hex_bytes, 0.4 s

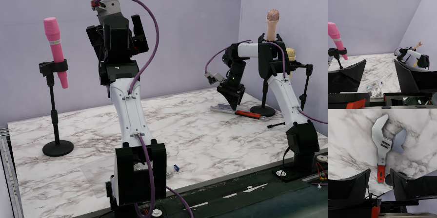R 309 628 1530, -19 98 8, 43 2 90, 59. L -114 232 1046, -6 -25 97, 97 -23 0, 87. Camera 671, 0 39 92, 100 0 0

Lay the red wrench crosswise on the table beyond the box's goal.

80A8017FC800800800550800800800800800800000
